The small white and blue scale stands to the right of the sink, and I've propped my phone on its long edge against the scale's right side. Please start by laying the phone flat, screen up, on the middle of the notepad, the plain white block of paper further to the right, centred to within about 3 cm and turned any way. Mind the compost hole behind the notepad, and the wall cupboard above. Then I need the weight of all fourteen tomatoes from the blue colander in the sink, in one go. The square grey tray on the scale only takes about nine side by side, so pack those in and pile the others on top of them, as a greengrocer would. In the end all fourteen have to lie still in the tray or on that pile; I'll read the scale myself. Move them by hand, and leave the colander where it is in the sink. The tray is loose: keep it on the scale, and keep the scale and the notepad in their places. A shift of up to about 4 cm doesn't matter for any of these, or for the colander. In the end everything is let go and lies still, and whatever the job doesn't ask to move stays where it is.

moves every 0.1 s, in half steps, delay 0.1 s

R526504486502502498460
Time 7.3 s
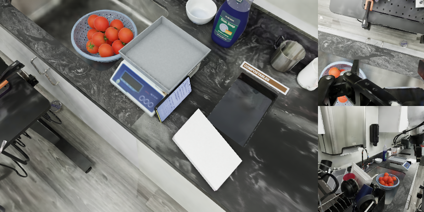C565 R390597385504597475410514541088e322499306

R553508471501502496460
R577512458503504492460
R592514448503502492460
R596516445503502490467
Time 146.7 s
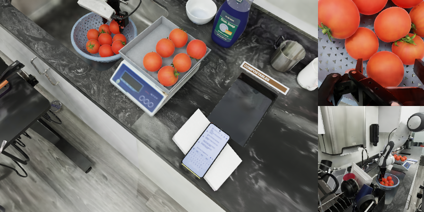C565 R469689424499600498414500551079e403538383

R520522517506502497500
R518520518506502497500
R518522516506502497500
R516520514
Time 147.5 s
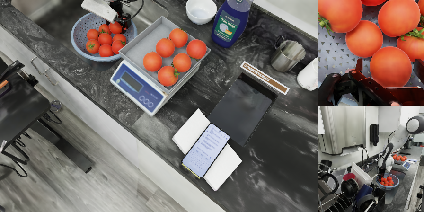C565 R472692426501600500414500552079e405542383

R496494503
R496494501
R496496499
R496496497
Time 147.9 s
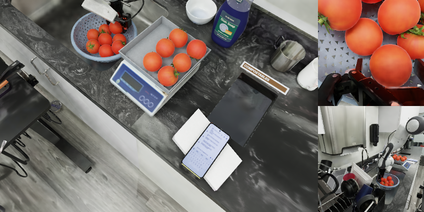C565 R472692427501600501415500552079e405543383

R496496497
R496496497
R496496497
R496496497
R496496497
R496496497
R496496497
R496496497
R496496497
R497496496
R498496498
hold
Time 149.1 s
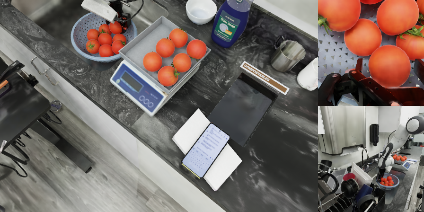C565 R471692427500600501414500552079e405542383

hold
hold
hold
hold
R502500500500500500460
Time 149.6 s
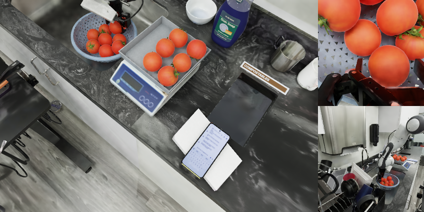C565 R471692426500600500414500552079e405542383

R502500500500500500460
R500500500500500500460
R500500500500500500460
R500502500500500500460
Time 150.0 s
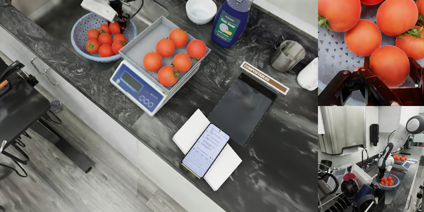C565 R471692426500600500414500552059e405542383

R500502500500500500460
R500502500500500502460
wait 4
R502466500
R502430500
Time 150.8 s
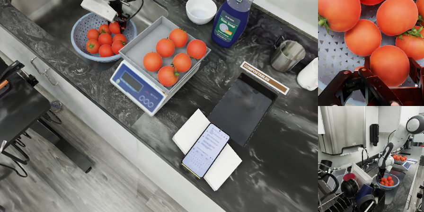C565 R471692426500600500414500552058e405541383

R513394490500508500490
R521370479502516500490
R535360457502532498490
R545360442504546499490
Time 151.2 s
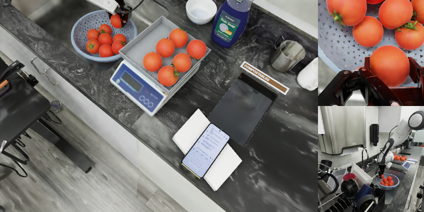C565 R475680426500600501416499554058e403534380

R551364431504554499490
R555370426504558499490
R557374428504560499490
R556378432506560497490
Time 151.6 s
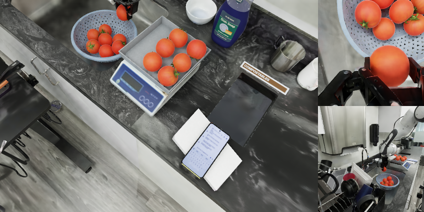C565 R484660416500600502431498573058e399523374

R556388436506560497490
R555396440506560497490
R557408440504560499490
R559416444504560499490
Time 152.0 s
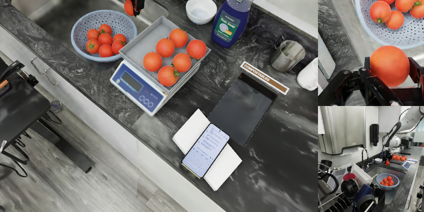C565 R492646407502600504451497587058e397517369

R567430445504554499490
R572442446504546497490
R576450446502540498490
R561466460502530498490
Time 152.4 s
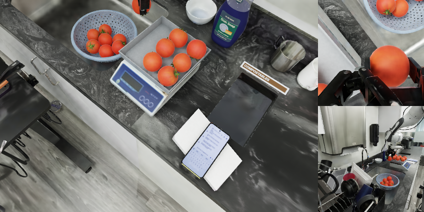C565 R500633396503600506476495597058e396514364

R565480459502530498490
R571492454502534498490
R582500447500538498490
R571506458500530498490
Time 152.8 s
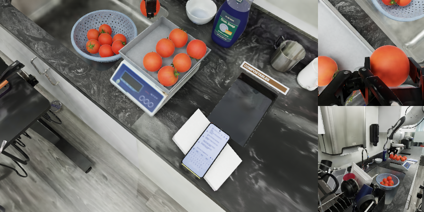C565 R506629390504600508488493599058e397514362

R566526467500526498490
R559540476500522500490
R554542481498520500490
R547546488498516498490
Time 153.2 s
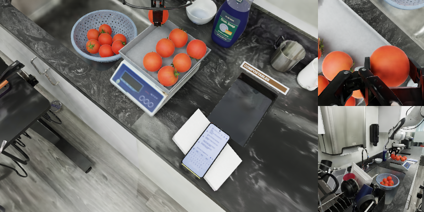C565 R513631383505600508500492600058e402518361

R538544495498512498490
R533540502497508496490
R531534504497508496490
R533526504497506494490
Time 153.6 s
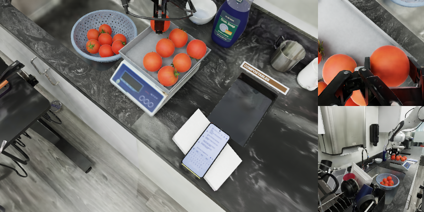C565 R514637381503600508503492600058e405521362

R533522504499506494490
R533522504499506494490
R531526504499506494490
R531528504499506492490
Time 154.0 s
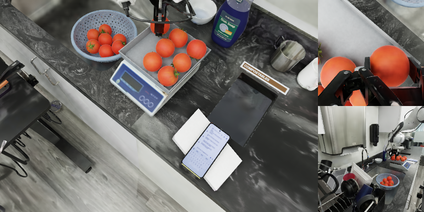C565 R514639381503600507504493600058e406523362

R533524504499506492490
R531518504499506492490
R529512504499506494490
R529508504499506494490
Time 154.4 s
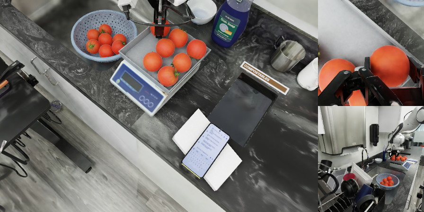C565 R515641381503600507504493600058e406524363

R529506504499506494490
R529506504499506494490
R525508505499504494490
R518508502
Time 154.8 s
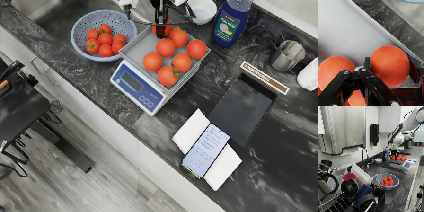C565 R516641381505600507505493600058e407525363

R512506498
R506502497
R502502498
R499502496
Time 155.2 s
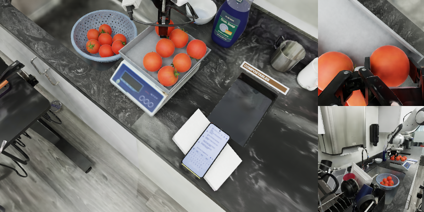C565 R518642382506600507506492600058e408526363

R497502496
R497502496
R497502496
R497502496
R497502496
R497502496
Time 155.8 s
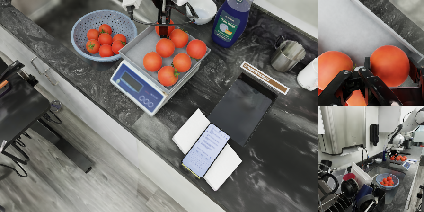C565 R519642382506600507506493600058e408526363

R497502496
R497502496
R497502496
R497502496
R497502496
R497502496
R498502498500502502515
R498502498500502502515
R498502498500500502515
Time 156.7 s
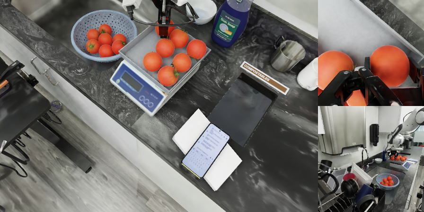C565 R519642382506600507506493600061e408526363

R498500500500500500508
R499494506
R499490510
R499488510
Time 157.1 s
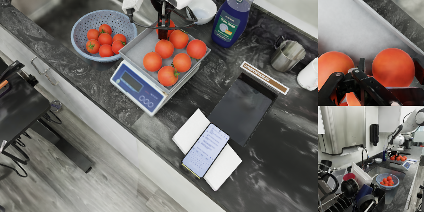C565 R518644380506600506507494600072e408527363

R499490508
R499490506
R499490504
R498492502
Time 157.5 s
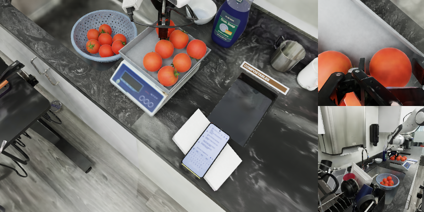C565 R519643381506600506506493600072e408526363

R494462499
R490432497
R463428507501508504500
R432436517499518506500
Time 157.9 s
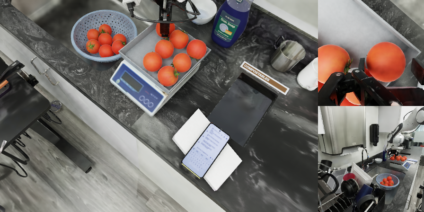C565 R520638382508599507506492600072e406524363

R416456521497520508500
R400492525497522508500
R394518524497524508500
R394534520497524506500
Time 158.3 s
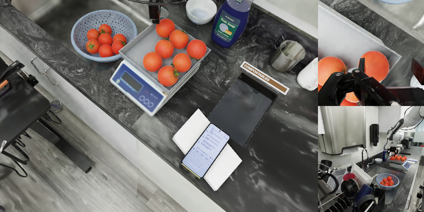C565 R513631387507600507514492599072e401518363

R403550517495528505500
R409558514495532505500
R421560510495534505500
R427564510496534503500
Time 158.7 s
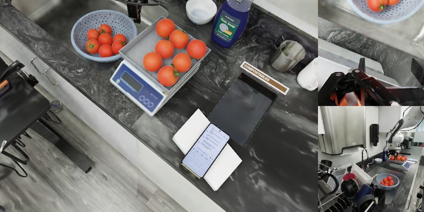C565 R498638393504600504529495596072e395514367

R433566511496534503500
R433572513498534502500
R452554506498524502500
R457560508500524502500
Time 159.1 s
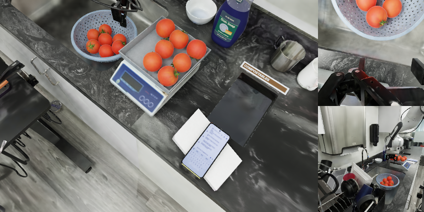C565 R488647396503600501543498590072e393514370

R457566510500526502500
R455574512498528502500
R463566511498524502500
R471564510498520502500
